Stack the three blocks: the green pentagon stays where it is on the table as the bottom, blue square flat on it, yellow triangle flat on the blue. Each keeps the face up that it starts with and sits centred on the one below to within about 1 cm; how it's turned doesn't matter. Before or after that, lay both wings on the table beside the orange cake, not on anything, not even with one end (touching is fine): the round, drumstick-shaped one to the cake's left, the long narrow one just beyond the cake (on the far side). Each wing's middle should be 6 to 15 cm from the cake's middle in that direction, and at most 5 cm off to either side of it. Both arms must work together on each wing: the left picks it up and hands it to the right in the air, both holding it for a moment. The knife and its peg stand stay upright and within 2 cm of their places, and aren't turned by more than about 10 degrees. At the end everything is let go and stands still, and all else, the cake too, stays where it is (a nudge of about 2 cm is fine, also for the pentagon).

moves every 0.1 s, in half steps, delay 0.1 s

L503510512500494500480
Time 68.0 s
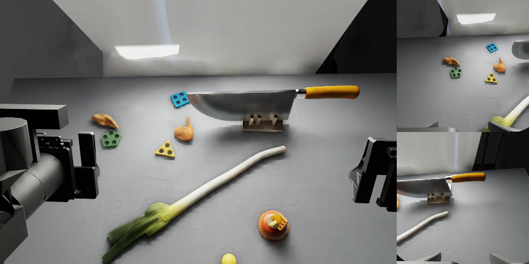C561 R571625299501564577600501497072 L446630302503569573600498497074

L508518525502488500480
L512534543502476500492
L513550555500466500508
L509566563500456500500
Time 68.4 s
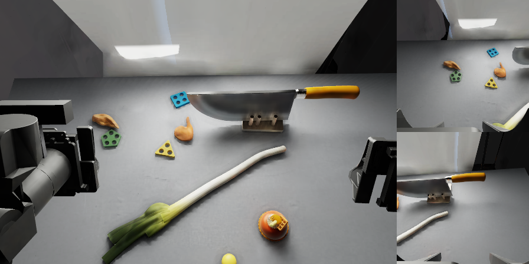C561 R571625299501564577600501497072 L448631306500566575600498502055

L505572566500448500500
L502572568502442502500
L500572568502440502500
L498564570506440502500
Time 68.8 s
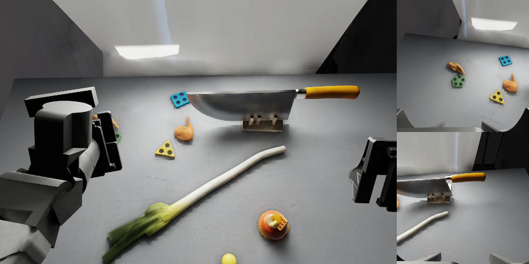C561 R571625299501564577600501497072 L451640315484567572597500522054

L498552574510440501500
L500542576512440503500
L502544574512440503500
L502552568510442503500
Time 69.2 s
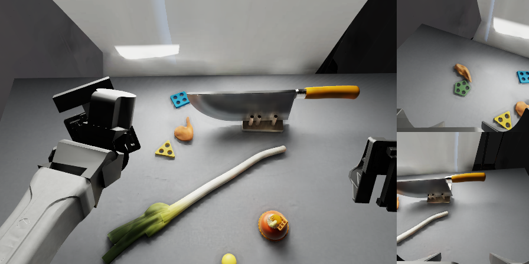C561 R571625299501564577600501497072 L453649327464566566588501547054

L497562558504442506500
L494568551500442506500
L494570547499442508500
L491572537497444508500
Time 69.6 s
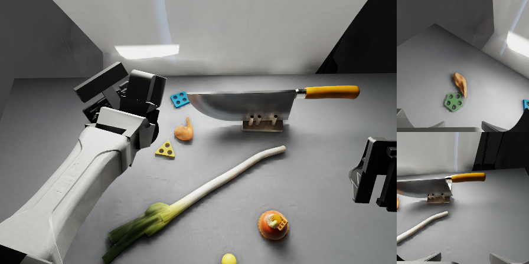C561 R571625299501564577600501497072 L455656340448562558573497568054

L490570527495448508500
L487560509493458509500
L482556499491466509500
L479550492491474509500
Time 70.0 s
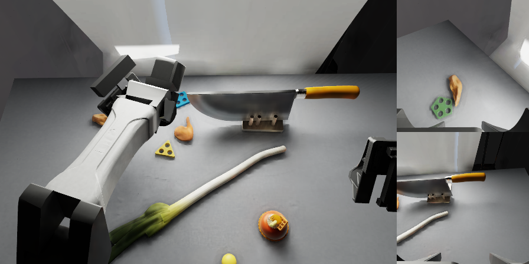C561 R571625299501564577600501497072 L456663350435560546556496583054

L479548494491478507500
L479548494489482507500
L483546493489486507500
L483544491489488507500
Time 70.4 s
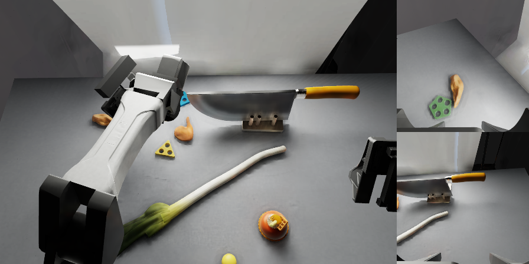C561 R571625299501564577600501497072 L456666352431560541548496588054

L481542492489490507500
L481542494489490507500
L482542495491490507500
L481540492491492507500
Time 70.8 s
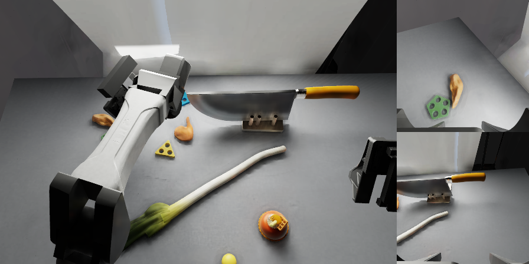C561 R571625299501564577600501497072 L455668353429560538545496589054

L483536485489494507500
L485532485489494507500
L485530487490496505500
L485532489490496505500
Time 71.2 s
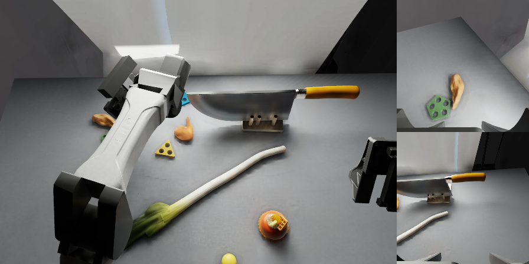C561 R571625299501564577600501497072 L455669353428559537543497590054

L485532487490496505500
L487532487490496505500
L491526489490498505500
L497516492494500502500
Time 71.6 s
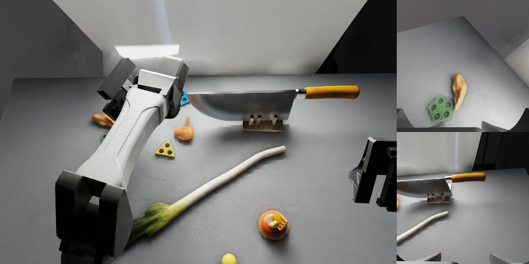C561 R571625299501564577600501497072 L453672352427559534542500591054

hold
L502492502
L502492502
L502492502
L502490504
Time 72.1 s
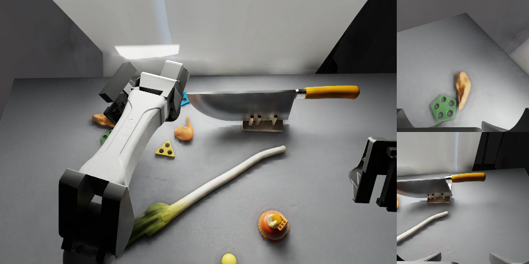C561 R571625299501564577600501497072 L453674351426559532541503591054

L502488506
L502488506
L502488506
L502488504
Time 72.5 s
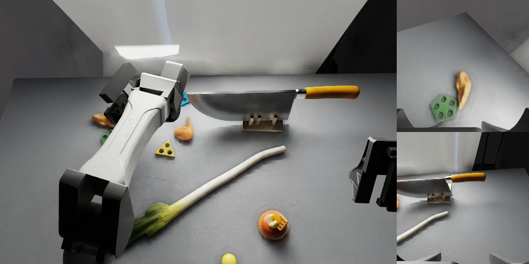C561 R571625299501564577600501497072 L453675351426559532541503591054

L502488502
L502488502
L502490500
L487494507
L471498514
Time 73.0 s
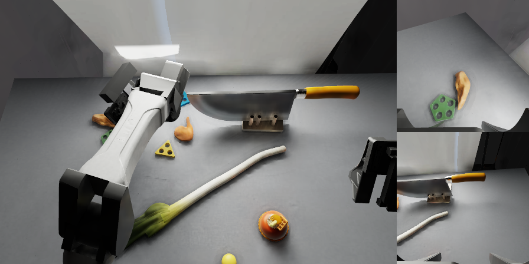C561 R571625299501564577600501497072 L453675352426559532541502591054

L450508522
L434520528
L438524525
L454528524
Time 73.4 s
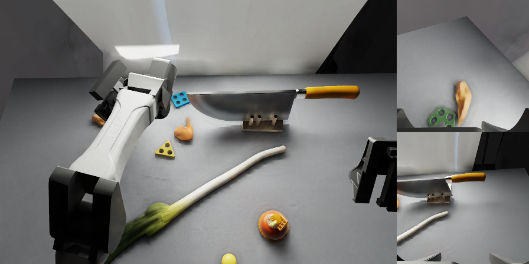C561 R571625299501564577600501497072 L445675354425558532540502592054

L474528520
L485530517
L493532515500506496500
L495532510498504496500
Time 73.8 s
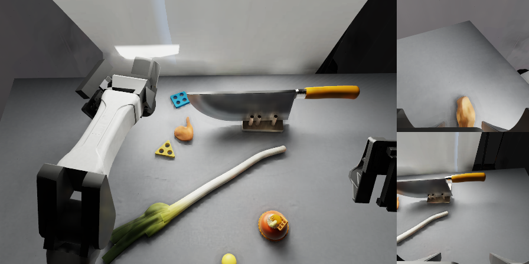C561 R571625299501564577600501497072 L438678357425557532539501592054

L495532508498504496500
L491528509498502494500
L489534507496502494500
L486538505494502495500
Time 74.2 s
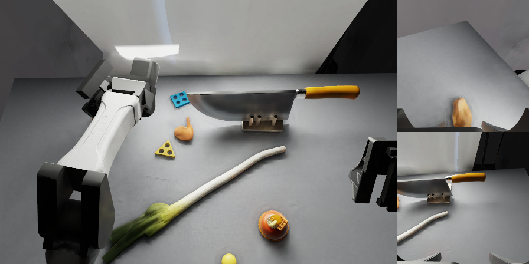C561 R571625299501564577600501497072 L438679359425557534540499591054

L492538503494502497500
L498536500494504497500
L504538498492504497500
L504538496492504497500
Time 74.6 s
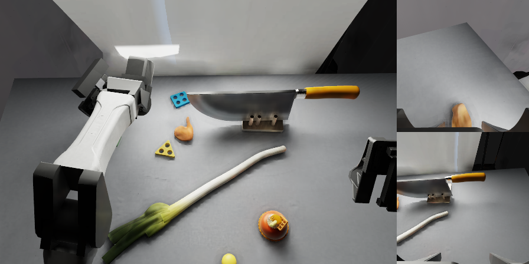C561 R571625299501564577600501497072 L436679360425557534540498592054

L504534496492502495500
L504534496492502495500
L503534494492502497500
L502532494492502499500
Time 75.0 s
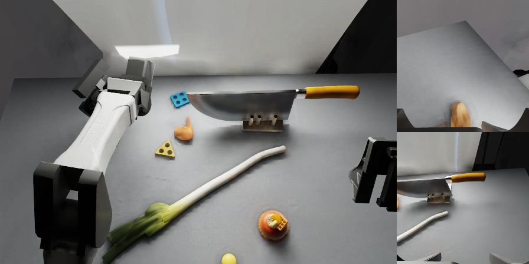C561 R571625299501564577600501497072 L436679360426558534541498591054

L500528494494500498500
L498522496
L498512496
hold
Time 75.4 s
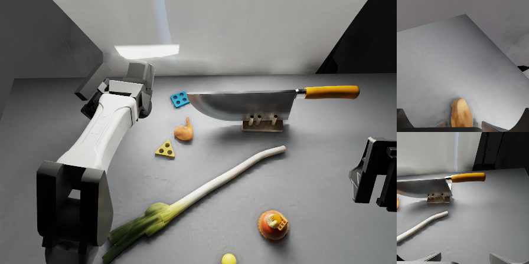C561 R571625299501564577600501497072 L437683359427559533542501591054

L500494500
L500494500
L500494500
L500494500
L500494500
L500494500
L500494500
L500494500
L500496500
R500500500500500500485 L500494500500500502460
R500500500500500500485 L500496500500500502460
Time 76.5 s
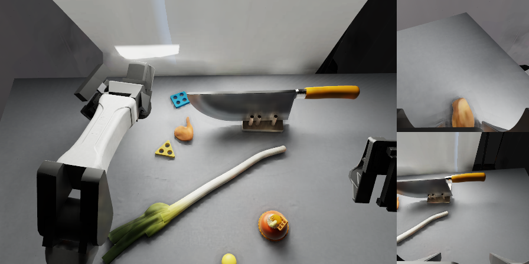C561 R571625299501564577600501497068 L436684359427560533541501591047

R500500500500500500494 L500496500500500502460
R500500500500500500507 L500494502502500500472
L500496502502500500472
L500496502502500500472
